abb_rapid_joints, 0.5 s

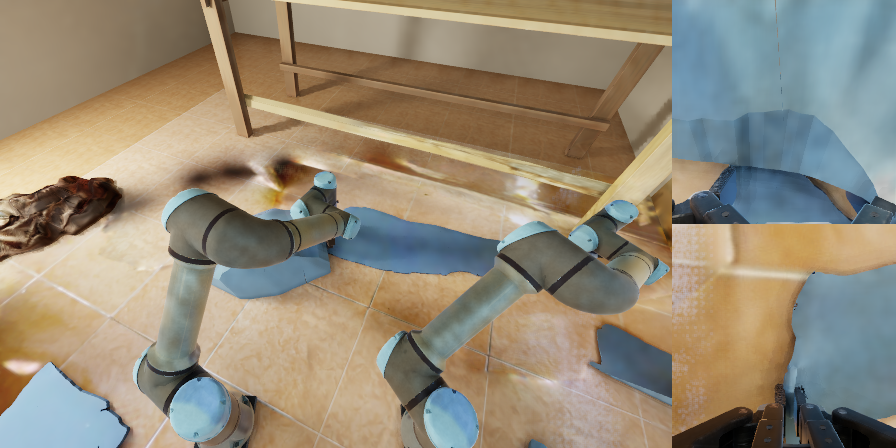R joints 33 -36 58 -121 -83 -37, 601 -894 35, 18 -6 -98, 31 95 0, 9. L joints 59 -54 88 -124 -91 41, 644 37 31, 0 0 -100, 95 31 0, 88. Camera -121 -32 980, 67 3 -74, 4 -100 0
T_ROB_R: MoveAbsJ [33.3,-36.1,57.8,-121.4,-83.4,-37.3], vmax, fine, tool0;
T_ROB_R: g_MoveTo 9.1;
T_ROB_L: MoveAbsJ [59.0,-53.7,87.8,-124.2,-90.5,41.5], vmax, fine, tool0;
T_ROB_L: g_MoveTo 87.6;

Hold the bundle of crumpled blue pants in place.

T_ROB_R: MoveAbsJ [26.3,-35.8,57.6,-121.4,-83.2,-38.5], vmax, fine, tool0;
T_ROB_R: g_MoveTo 0.0;
